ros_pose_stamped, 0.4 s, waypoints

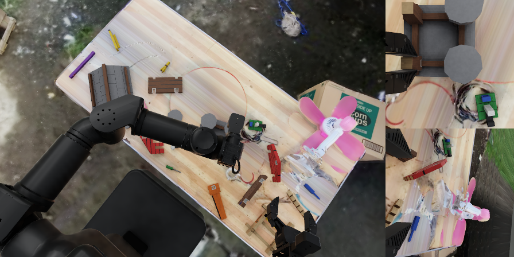R 473 -354 131, 76 19 -61, 23 -97 -2, 108. L 476 -68 62, 0 0 -100, 34 -94 0, 24. Camera 342 -12 985, 14 11 -98, 62 -78 0
right_pose: {position: {x: 0.4732, y: -0.3539, z: 0.1315}, orientation: {x: -0.893, y: -0.102, z: -0.435, w: 0.059}}
right_gripper: {position: 0.1078}
left_pose: {position: {x: 0.4756, y: -0.0679, z: 0.0623}, orientation: {x: 0.985, y: 0.172, z: -0.001, w: 0.002}}
left_gripper: {position: 0.0240}

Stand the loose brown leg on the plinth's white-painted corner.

left_pose: {position: {x: 0.4758, y: -0.0679, z: 0.0611}, orientation: {x: 0.985, y: 0.172, z: -0.002, w: 0.000}}
left_gripper: {position: 0.0455}
